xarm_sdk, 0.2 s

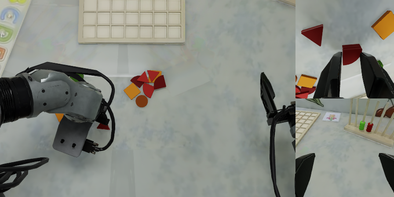R 275 -232 110, 93 19 -32, 20 -98 -1, 82. L 221 129 22, 8 13 -99, 33 93 15, 22. Camera 151 5 686, 13 1 -99, 3 -100 0
right.set_servo_cartesian([274.6, -232.3, 109.9, -178.4, -71.6, 9.7])
right.set_gripper_position(850)
left.set_servo_cartesian([221.5, 128.7, 22.2, 171.2, 1.8, 160.5])
left.set_gripper_position(233)

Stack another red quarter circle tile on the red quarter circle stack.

right.set_servo_cartesian([274.5, -232.4, 109.8, -178.3, -71.6, 9.6])
left.set_servo_cartesian([221.4, 128.8, 22.2, 171.2, 1.8, 160.5])
left.set_gripper_position(361)
